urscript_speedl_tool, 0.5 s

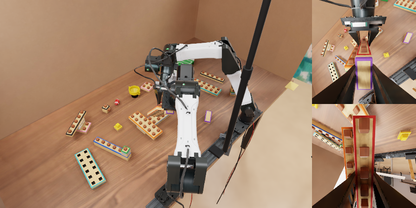R 30 718 715, -13 73 -67, 97 24 7, 31. L 54 639 641, -24 80 55, 97 24 7, 31. Camera 912, 0 70 71, 100 0 0

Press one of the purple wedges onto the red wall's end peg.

speedl(in_tool([0.000, -0.001, 0.000, 0.00, 0.00, 0.00]), a=5) # right
rq_move(204) # right
speedl(in_tool([0.000, 0.000, 0.001, 0.00, 0.00, 0.00]), a=5) # left
rq_move(206) # left
